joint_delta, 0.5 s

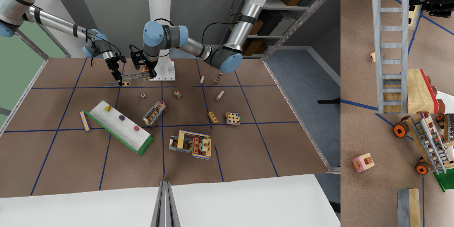R joints -5 -111 125 -40 40 -18, 297 -313 162, 71 28 -65, 66 5 75, 24. L joints -31 -152 -98 -65 -133 -1, 308 -80 292, -34 -18 -92, -87 -32 38, 63. Camera 857 1 809, -41 7 -91, 6 100 5

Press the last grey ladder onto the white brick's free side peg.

R471529485574446326476 L500500500500500500460
